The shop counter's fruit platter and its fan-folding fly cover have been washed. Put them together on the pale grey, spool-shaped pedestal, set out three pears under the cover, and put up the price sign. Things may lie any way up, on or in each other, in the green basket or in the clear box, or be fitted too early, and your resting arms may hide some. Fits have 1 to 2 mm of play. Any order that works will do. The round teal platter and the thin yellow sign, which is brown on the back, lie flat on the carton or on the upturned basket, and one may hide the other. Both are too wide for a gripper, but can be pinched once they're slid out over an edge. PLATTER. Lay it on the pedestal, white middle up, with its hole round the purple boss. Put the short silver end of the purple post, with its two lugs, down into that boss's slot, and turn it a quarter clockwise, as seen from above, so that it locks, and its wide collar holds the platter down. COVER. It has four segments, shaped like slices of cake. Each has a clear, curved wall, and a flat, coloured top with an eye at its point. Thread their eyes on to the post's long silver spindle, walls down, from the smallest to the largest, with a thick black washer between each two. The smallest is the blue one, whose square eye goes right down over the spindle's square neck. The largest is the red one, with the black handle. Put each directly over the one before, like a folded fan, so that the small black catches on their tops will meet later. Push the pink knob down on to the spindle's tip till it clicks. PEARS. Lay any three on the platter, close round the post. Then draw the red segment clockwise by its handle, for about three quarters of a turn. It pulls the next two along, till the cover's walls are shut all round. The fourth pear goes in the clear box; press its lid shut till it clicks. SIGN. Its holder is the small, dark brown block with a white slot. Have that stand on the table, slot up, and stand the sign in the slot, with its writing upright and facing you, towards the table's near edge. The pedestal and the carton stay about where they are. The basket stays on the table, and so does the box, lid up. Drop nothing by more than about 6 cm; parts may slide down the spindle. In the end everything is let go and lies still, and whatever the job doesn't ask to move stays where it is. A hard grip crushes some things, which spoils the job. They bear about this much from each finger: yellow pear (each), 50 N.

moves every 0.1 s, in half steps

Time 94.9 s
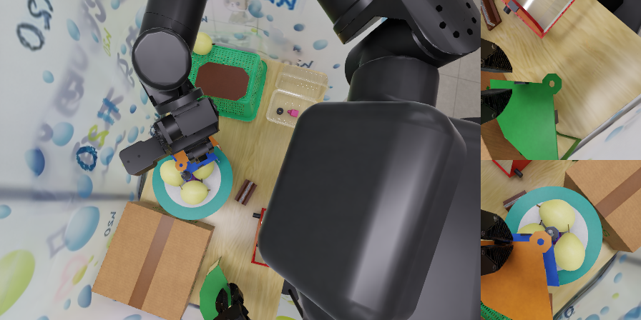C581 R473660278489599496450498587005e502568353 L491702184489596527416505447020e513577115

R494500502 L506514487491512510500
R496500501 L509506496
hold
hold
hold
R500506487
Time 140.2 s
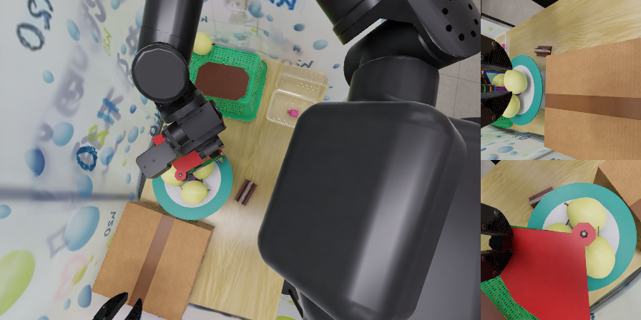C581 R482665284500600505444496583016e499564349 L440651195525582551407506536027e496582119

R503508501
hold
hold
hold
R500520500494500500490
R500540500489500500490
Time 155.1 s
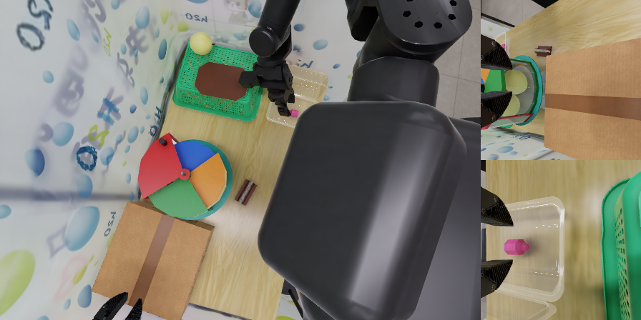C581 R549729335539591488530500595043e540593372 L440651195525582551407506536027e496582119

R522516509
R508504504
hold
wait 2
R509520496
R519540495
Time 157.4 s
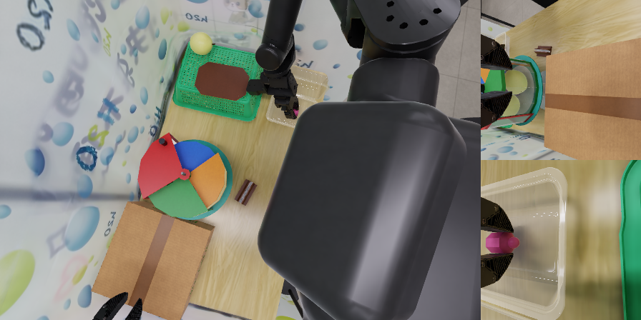C581 R556741334541591488529500596026e535602368 L440651195525582551407506536027e496582119

R485450489496496508490
R471438479496494517490
R443424455494488530490
R421416438492484541490
R409410427489484545490
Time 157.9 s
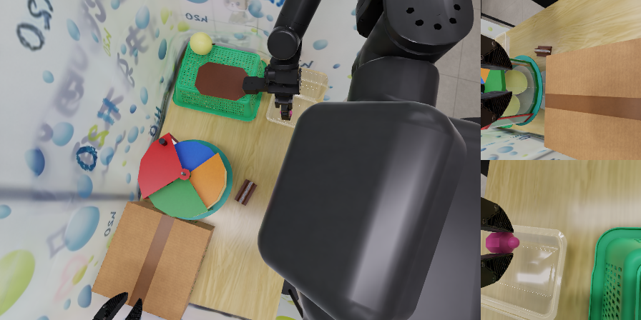C581 R543722326519597488517509598026e554590373 L440651195525582551407506536027e496582119

R409410429491482544490
R406410431492482546490
R406408431490482547490
R408408432492482546490
R408408432492482546490e541488489
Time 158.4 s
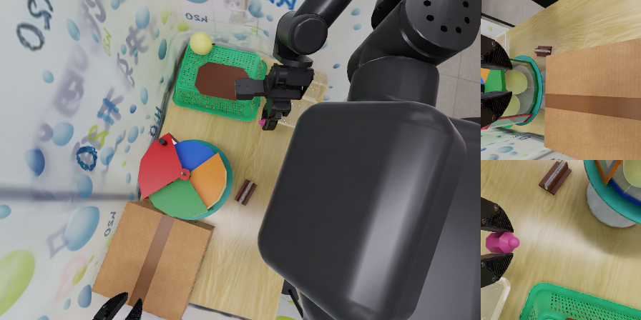C581 R522702311485597482496517598026e576588371 L440651195525582551407506536027e496582119

R410408431491480544490e523486493
R420410434490480542490
R415410434491480544490
R411410435492480546490
R412414431492480548490
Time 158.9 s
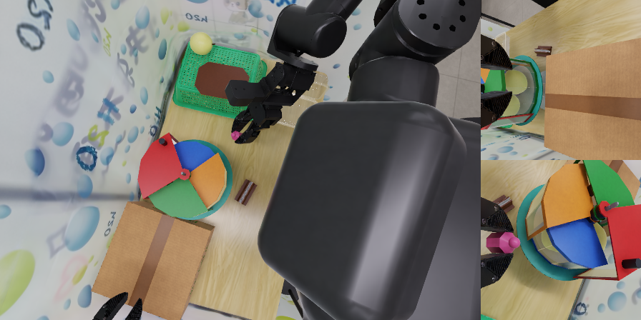C581 R496677293448580468467516593026e578587370 L440651195525582551407506536027e496582119

R414416430492480546490e447496518
R416422425491478544490e424500520
R414426425492476546490
R416448429492478546490
R415464432492478546490
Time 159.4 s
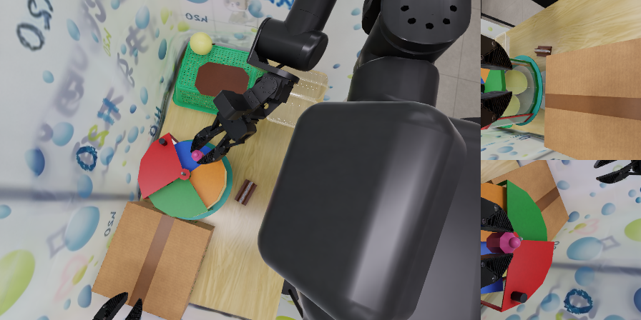C581 R471657274427547451445502584026e558588374 L440651195525582551407506536027e496582119

R451500454496486523490
R480522480
R493514494
R499504498
hold
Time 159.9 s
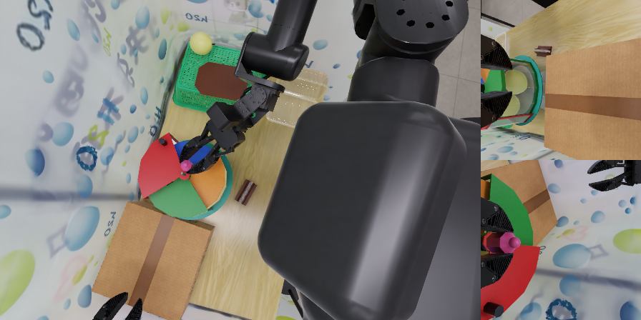C581 R466659270426543448442500581026e545592373 L440651195525582551407506536027e496582119

hold
R489506489
R477512479
R479512478
R484512485
R493508494
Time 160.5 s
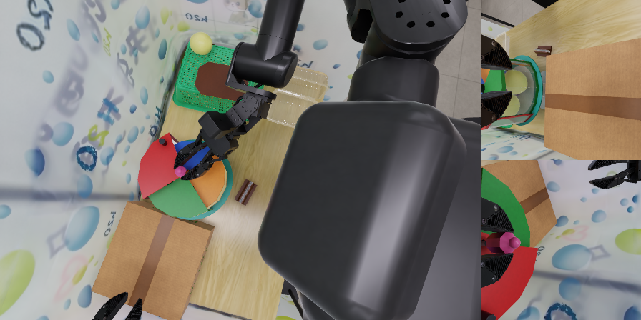C581 R462661267426543448442500581026e538594371 L440651195525582551407506536027e496582119

hold
hold
hold
R500504500
R498508501
R500512500
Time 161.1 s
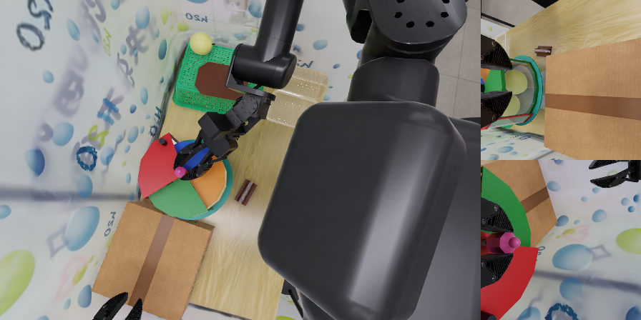C581 R462662267426542448442500581026e537595371 L440651195525582551407506536027e496582119

R502512499
R502512499
R500512500
R500514500
R502512499
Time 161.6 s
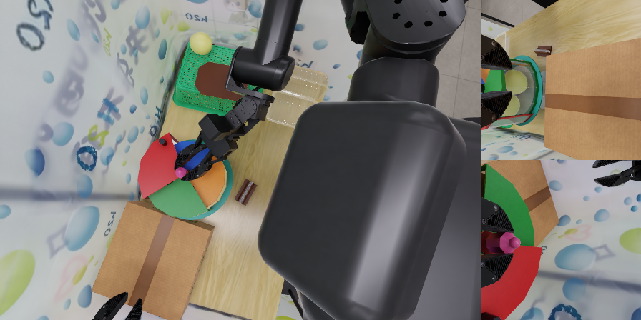C581 R462665267426542448442500581026e536596370 L440651195525582551407506536027e496582119

R502512499
R502512499
R502512499
R503512501
R503512501
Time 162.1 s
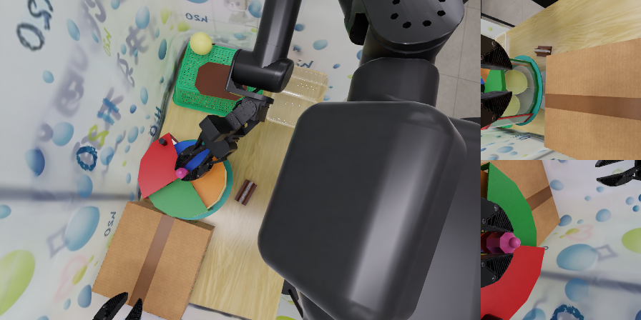C581 R462667266426542448442500582026e535597370 L440651195525582551407506536027e496582119

R504514499
R504514499
R502512499
R502512499
R503512501
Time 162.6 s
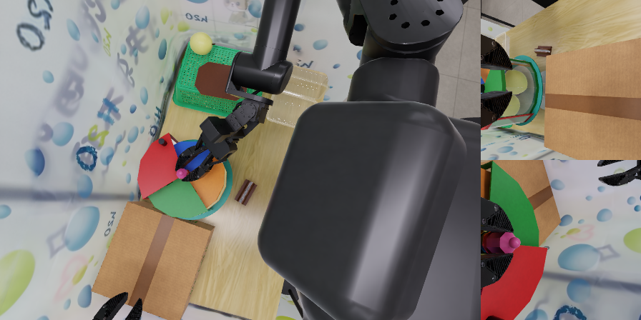C581 R461669266426542447442500582026e534598369 L440651195525582551407506536027e496582119

R504516500
R504518500
R500500500500500500490
R500500500
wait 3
R502502499500500500519
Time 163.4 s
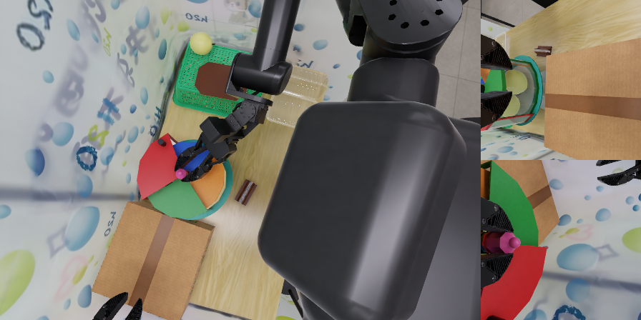C581 R461669266425541447442500582026e534599369 L440651195525582551407506536027e496582119

R502502499500500500519
R500502500500500500516
R500500500500500500507
hold
hold
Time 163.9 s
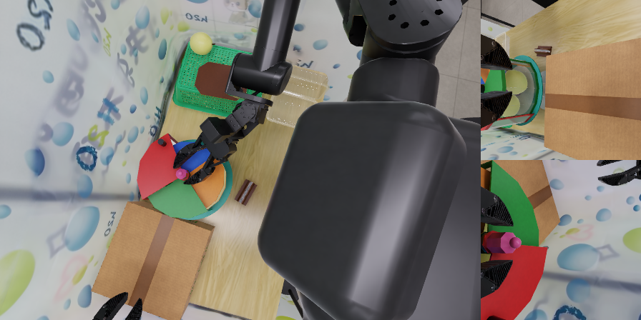C581 R461669266425541447442500582043e535598369 L440651195525582551407506536027e496582119

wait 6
R509488507
R521478516
R521476539505504496500
R517478558510510492500
R497500582515518488500
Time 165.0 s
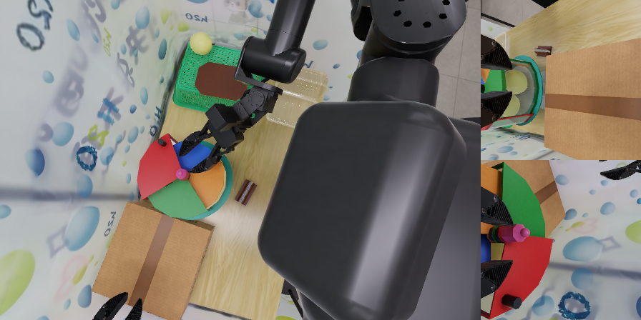C581 R465666276425547454447499585043e545593373 L440651195525582551407506536027e496582119

R482524599519524482500
R473536617524528478506
R472536626523530476506
R477536633521534477513e524492502
R479536638519536478510e518496502
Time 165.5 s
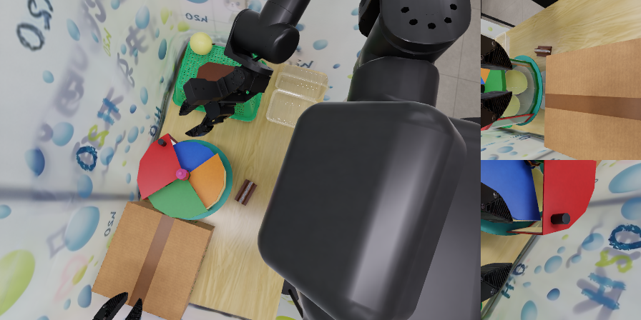C581 R462677307431571485471491595053e552588374 L440651195525582551407506536027e496582119

R489540636515536477515
R492536638515536477511
R497532640511540477515
R497530640508542476511
R503530644503544475516
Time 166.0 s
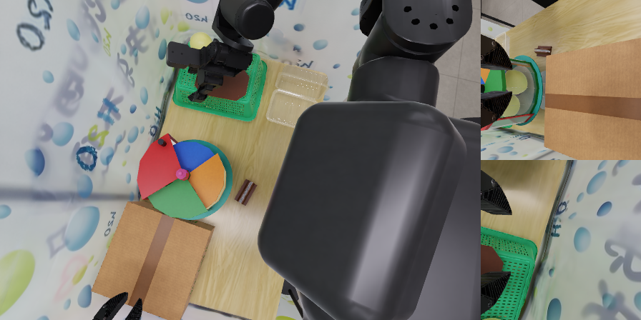C581 R463688342451586514504486599073e552586374 L440651195525582551407506536027e496582119

R504526642500546478512
R509526644496550478518
R512526641490552480513e487510499
R510524640483556483508e487514499
R515530631475560484500
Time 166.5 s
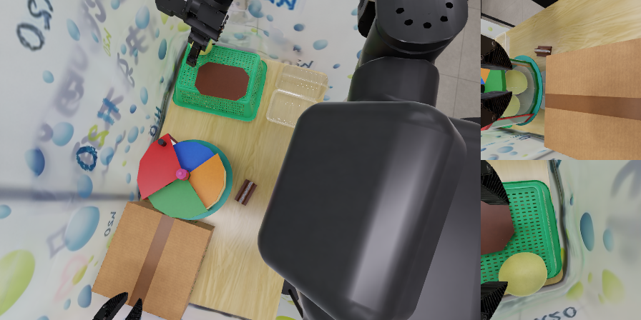C581 R467695376478596519547493588093e549587374 L440651195525582551407506536027e496582119

R507522604478546491500
R502512578484534497500
R501506538491518499500
R499502515
hold
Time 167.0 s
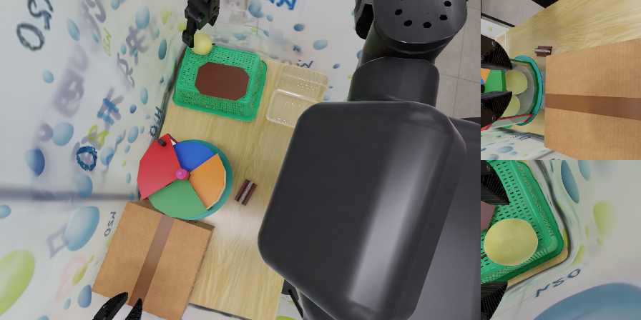C581 R468698389484598513564500577093e545589373 L440651195525582551407506536027e496582119

hold
hold
R499510498
R497520499
R498536501
R501548502
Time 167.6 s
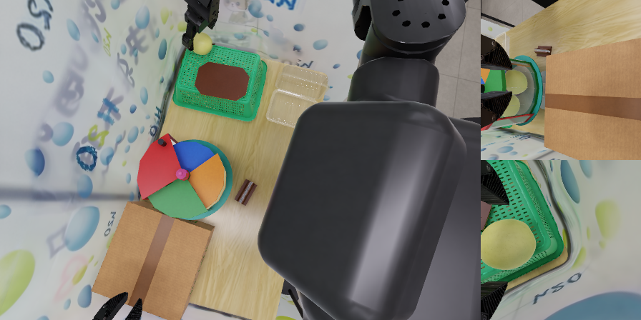C581 R467703389483598513564501577093e543590373 L440651195525582551407506536027e496582119

R503546501
R501538504
R498534505
R498532505
R500526504
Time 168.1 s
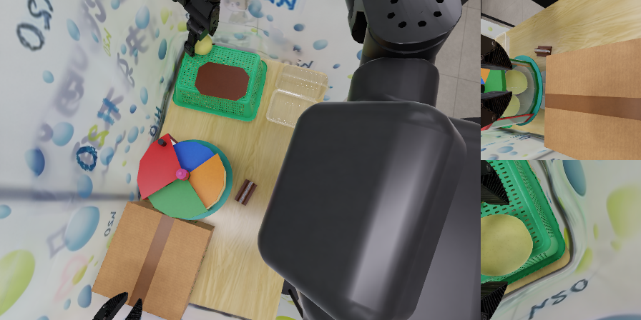C581 R466712389484598513564501577093e538594371 L440651195525582551407506536027e496582119

R500520504
R501512504500500500494
R501504504500500500494
R501500504502500499488
R501500502502500499488
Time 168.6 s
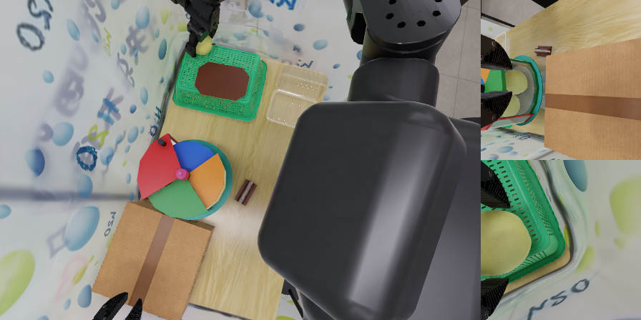C581 R466714390484598513564500577084e537595371 L440651195525582551407506536027e496582119

R500500500500500500488
R500500500500500500488
R500500500500500500488
R500500500500500500488
R500500500500500500494
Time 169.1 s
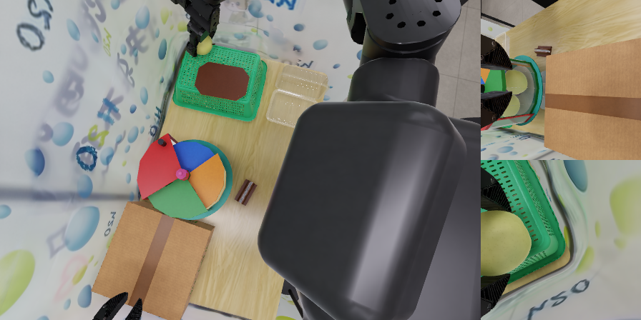C581 R466714389484598513564500577076e537595371 L440651195525582551407506536027e496582119

R500500500500500500494
R500500500500500500494
R500500500500500500504
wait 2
R500484500
R500470500
R498444501
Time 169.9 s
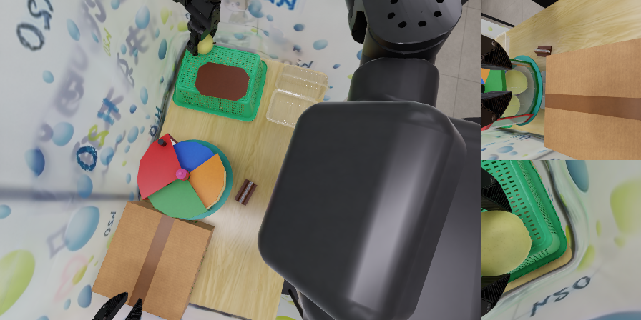C581 R467710389485598513564499577076e540593372 L440651195525582551407506536027e496582119

R497428499
R538434471505502502500
R581448444510504503500
R607464421
R608470419501502502500
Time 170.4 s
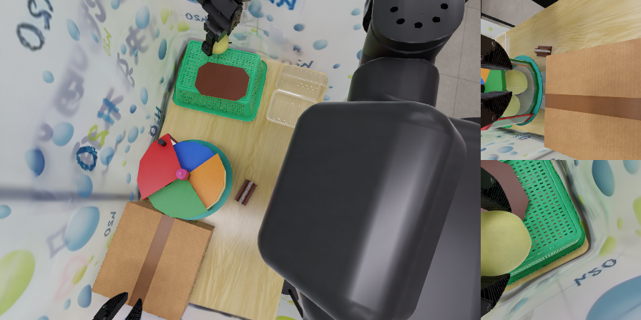C581 R484697379485597519566496575076e562585373 L440651195525582551407506536027e496582119

R609472421501506502500
R611476420499508503500
R613480419496510501500
R615484418494512502500e576442469
R613490421494514502500e561436469
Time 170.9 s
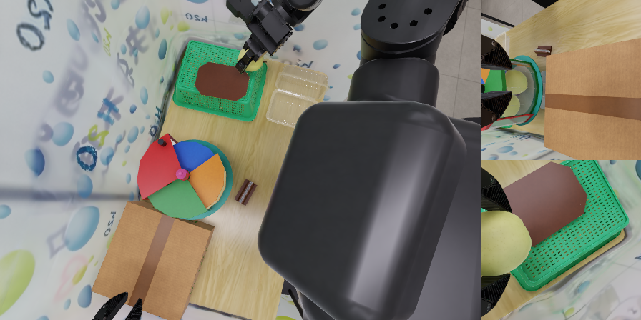C581 R509692361483597519572499569076e585576368 L440651195525582551407506536027e496582119

R622496422495516498500
R621512423493520498500
R619526423493524498500
R606546435494522496500e488504509
R592560444493520494500e463532527
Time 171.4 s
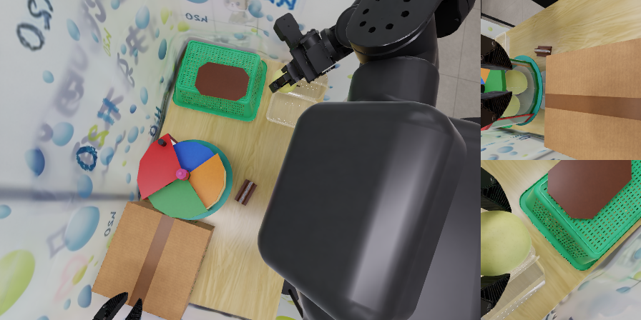C581 R537696345486597519583502555076e592569363 L440651195525582551407506536027e496582119

R566566460496514495500
R548568475498510494500
R526570484
R515572490500502500500
R512570493
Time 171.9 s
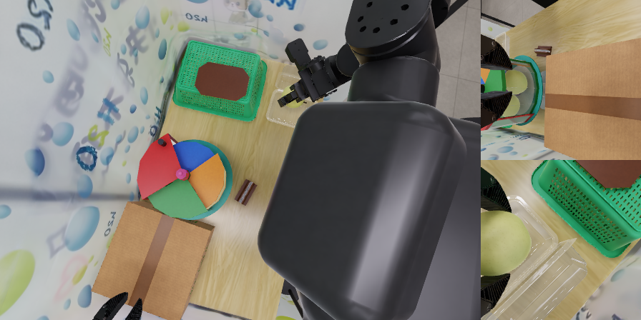C581 R547715339489598518588501547076e576587370 L440651195525582551407506536027e496582119

R514570493499502498500
R513556495
R507540495
R506522498
R500506500
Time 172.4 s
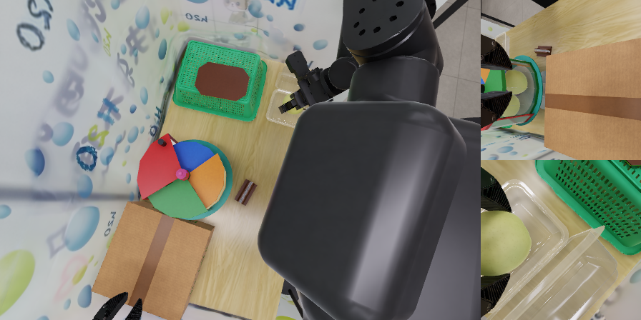C581 R550726337491598518589500546076e565599371 L440651195525582551407506536027e496582119

hold
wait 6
R500524500
R499548498
R499554498
R499550498
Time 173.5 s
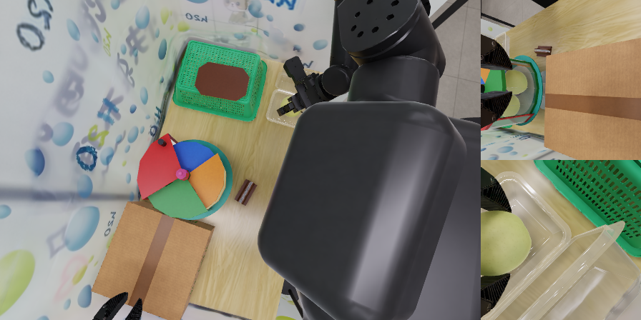C581 R549734337490598518589501546076e561605370 L440651195525582551407506536027e496582119

R500536500
R500526500
R503512501500502500514
R503504501500502500512
R502500499502502499509
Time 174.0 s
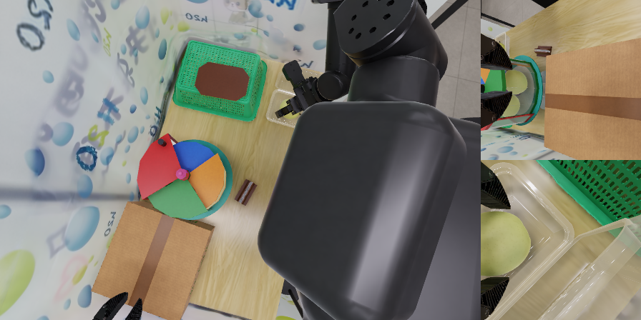C581 R549739338490598518589500546086e558609368 L440651195525582551407506536027e496582119

hold
hold
hold
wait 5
R500486500
R500470500
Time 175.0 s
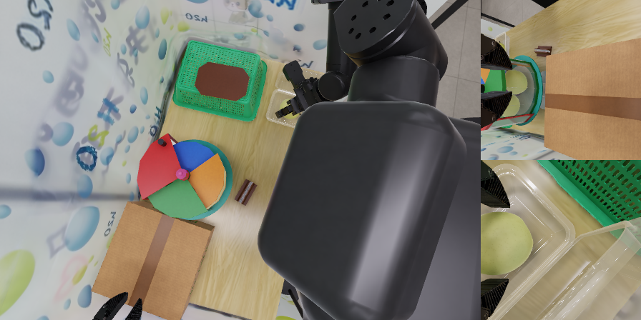C581 R549738337491598519589500546087e558609368 L440651195525582551407506536027e496582119

R500446504
R499432503
R498420501500492500494
R497412497500484500494
R498408501500482500488
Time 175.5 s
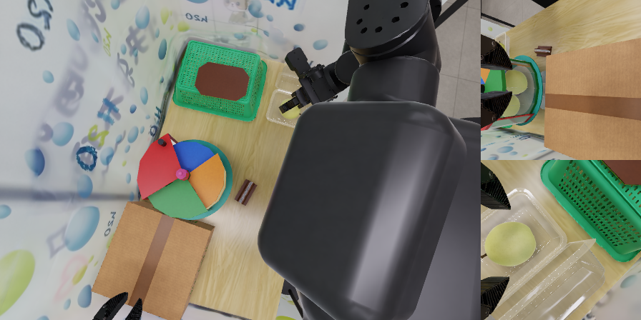C581 R549718336489598518584500554082e573590370 L440651195525582551407506536027e496582119

R496406501500478500488
R498408518501472502488
R499412532501468504488e573366451
R511424558503464501488e537370452
R522436569502458499488
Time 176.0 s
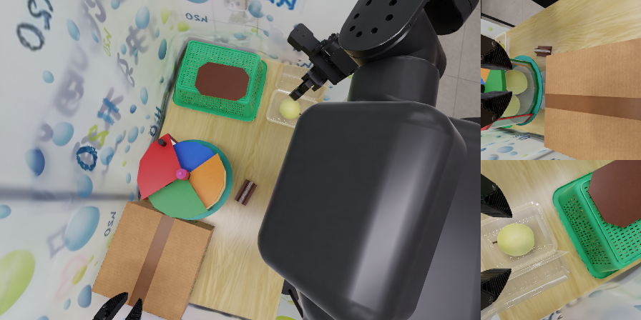C581 R550697342483598511564502577063e593560361 L440651195525582551407506536027e496582119

R529460594504458499488
R534482609506458498488
R536502613506462498488
R536514608504468499488e475494514
R526520582504478499488e475508520
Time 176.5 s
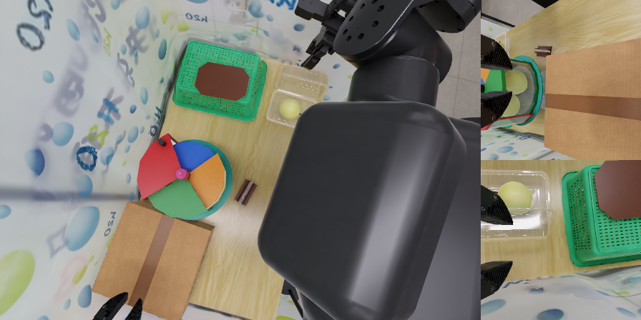C581 R557694364479598506536502593046e592548357 L440651195525582551407506536027e496582119

R522522558503488497488
R510514526499494498488
R504504511500498500488
R503500501500500500488
R503500501500500500488
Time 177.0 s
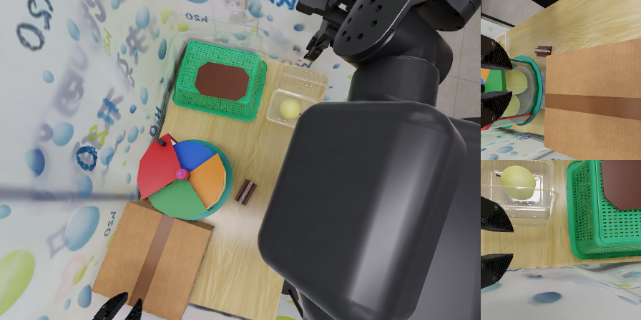C581 R559697371480598506530500595025e590550359 L440651195525582551407506536027e496582119

R503500501500500500488
R503500501500500500488
R501500502500500500489
R501500502500500500491
R500500500500500500493
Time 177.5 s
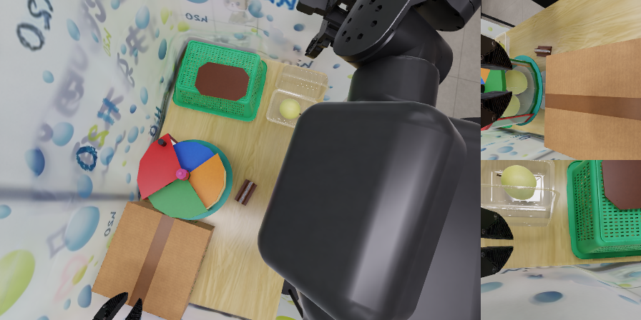C581 R559697371480598506530501595006e590550359 L440651195525582551407506536027e496582119

R500500500500500500495
hold
hold
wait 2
R499512496
R500524494
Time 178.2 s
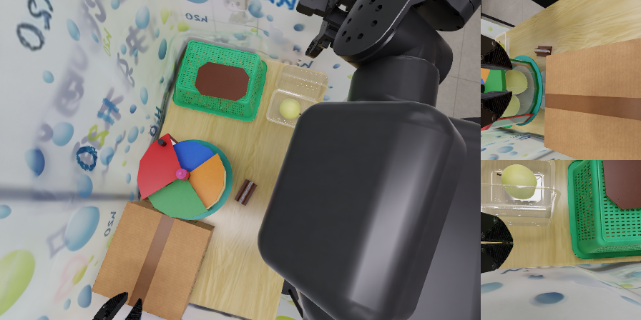C581 R560699370480598506530500595000e589552360 L440651195525582551407506536027e496582119

R500542487500502500500
R500554483
R495544474
R492528473
R485508461
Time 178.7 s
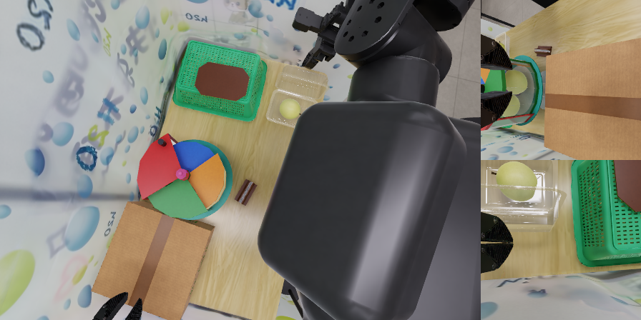C581 R559708365481598507531500595000e587561364 L440651195525582551407506536027e496582119

R479492444
R474490424
R474494418
R472510408e475534520
R470520409e467552527
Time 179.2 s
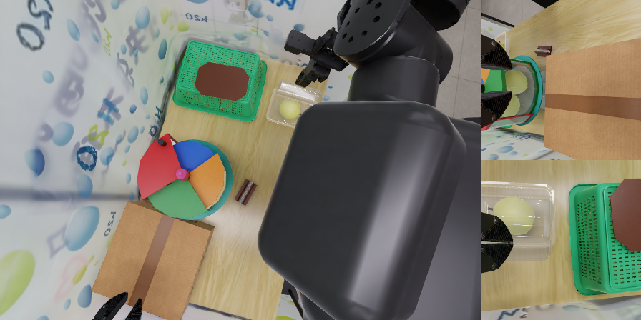C581 R552708347480598508532499595000e585566366 L440651195525582551407506536027e496582119

R476534413
R478544419
R484550434
R485550450
R491538471
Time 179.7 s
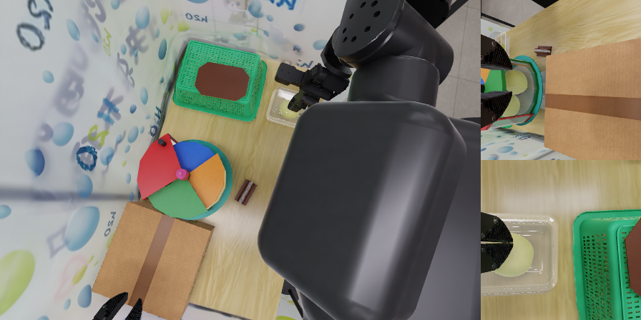C581 R547719331480598506531500595000e576584371 L440651195525582551407506536027e496582119

R496524482
R500512494
R503504497
hold
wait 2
R502506499
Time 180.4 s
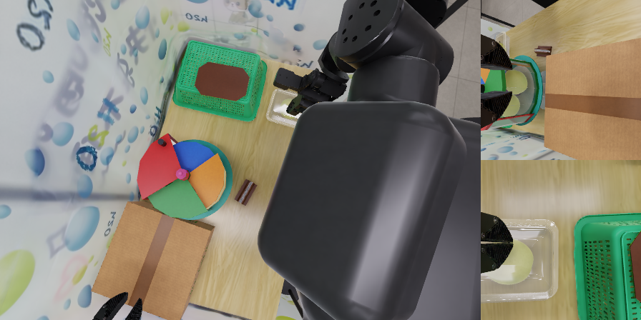C581 R546721330480598506531500595000e574588371 L440651195525582551407506536027e496582119

R500510500
R501512502
R501512502
R502510499
R500500500
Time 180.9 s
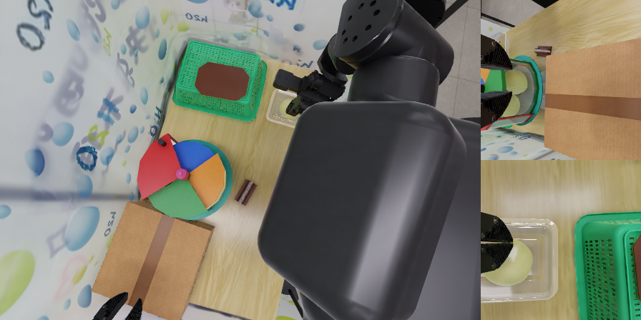C581 R546723330480598506532500595000e573589371 L440651195525582551407506536027e496582119

R500500500
R500500500
R500498500
R500496500
hold
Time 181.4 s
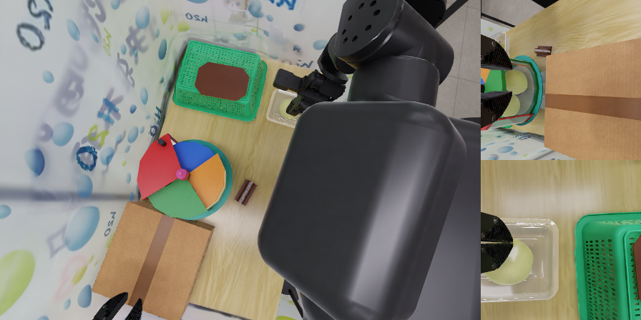C581 R546723330480598506531500595000e574589371 L440651195525582551407506536027e496582119

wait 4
R498504501
hold
hold
hold
R500516500
R500522500
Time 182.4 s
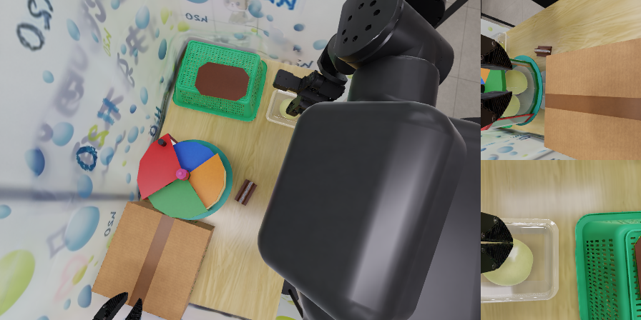C581 R546723330480598506532500595000e573590371 L440651195525582551407506536027e496582119

R500516500
R498526501e489522500
R498518501e491518499
R500500500500500500505
R500500500500500500505
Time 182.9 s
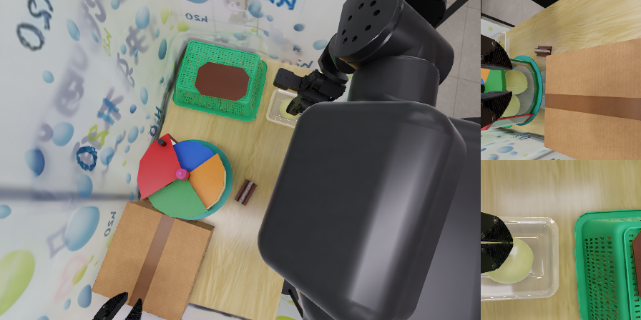C581 R546722330480598507532500595000e574589371 L440651195525582551407506536027e496582119

R501494504500500500505
R501494504500500500505
R500498500500500500505
R499500498500500500505
R500500500500500500505
R500480500
